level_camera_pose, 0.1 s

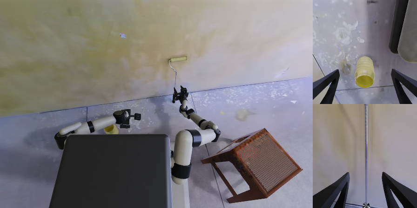R 158 1100 712, -30 -1 95, 95 1 30, 53. L -225 1110 430, 0 100 2, 2 2 -100, 89. Camera 1387, -1 89 46, 100 1 0
R539775428470499595595501530053 L444777357500600502502502400089

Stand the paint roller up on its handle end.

R540775426470498595595502530055
